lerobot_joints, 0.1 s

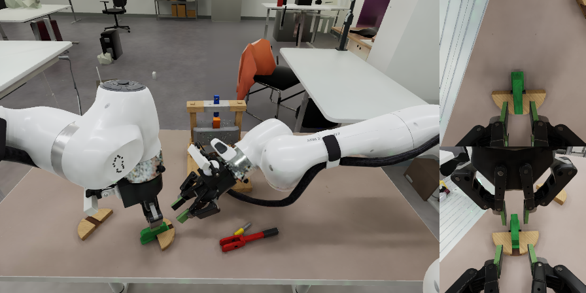R joints 142 -72 -101 -135 -24 157 -70, 306 86 59, -41 77 -50, 88 47 0, 34. L joints -2 -28 -43 -154 -24 129 -141, 276 146 64, -1 1 -100, 88 48 -1, 33. Camera -78 -1 563, 79 -2 -61, -1 -100 3
{"right_j1.pos": 141.9, "right_j2.pos": -71.6, "right_j3.pos": -101.4, "right_j4.pos": -134.8, "right_j5.pos": -23.7, "right_j6.pos": 156.5, "right_j7.pos": -70.0, "right_grip.pos": 42, "left_j1.pos": -1.9, "left_j2.pos": -28.3, "left_j3.pos": -42.5, "left_j4.pos": -153.6, "left_j5.pos": -23.9, "left_j6.pos": 129.1, "left_j7.pos": -140.9, "left_grip.pos": 41}

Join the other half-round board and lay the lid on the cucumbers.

{"right_j1.pos": 142.0, "right_j2.pos": -71.5, "right_j3.pos": -101.4, "right_j4.pos": -134.8, "right_j5.pos": -23.5, "right_j6.pos": 156.6, "right_j7.pos": -70.0, "right_grip.pos": 42, "left_j1.pos": -2.5, "left_j2.pos": -29.6, "left_j3.pos": -41.6, "left_j4.pos": -153.3, "left_j5.pos": -24.2, "left_j6.pos": 127.3, "left_j7.pos": -140.5, "left_grip.pos": 41}
